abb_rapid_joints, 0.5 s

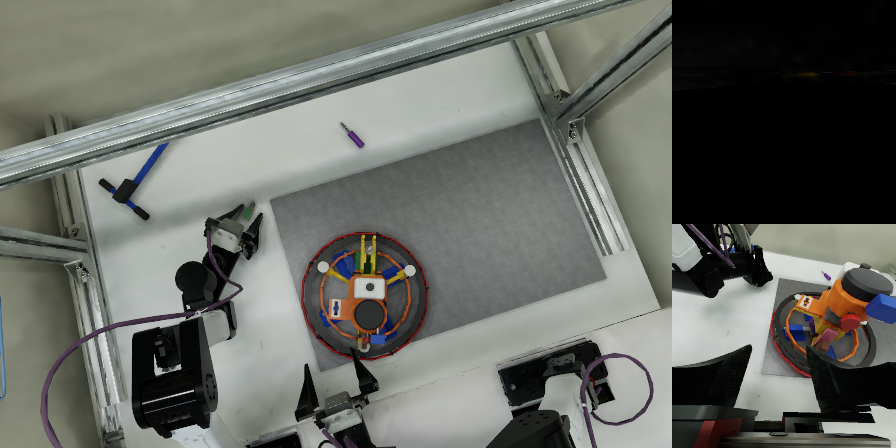R joints 92 124 80 -34 81 71, 148 106 83, 99 7 -14, 8 -99 11, 85. L joints -3 131 46 77 36 6, 476 186 26, 77 -63 -9, 63 78 3, 41. Camera 233 70 956, 18 -5 -98, -28 -96 0
T_ROB_R: MoveAbsJ [92.0,124.3,80.4,-33.5,81.3,71.5], vmax, fine, tool0;
T_ROB_R: g_MoveTo 85.4;
T_ROB_L: MoveAbsJ [-3.2,131.0,45.9,77.1,36.0,6.1], vmax, fine, tool0;
T_ROB_L: g_MoveTo 40.7;

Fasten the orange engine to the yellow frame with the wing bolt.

T_ROB_R: g_MoveTo 85.9;
T_ROB_L: MoveAbsJ [-3.2,131.3,45.9,77.2,36.1,5.7], vmax, fine, tool0;
T_ROB_L: g_MoveTo 0.0;
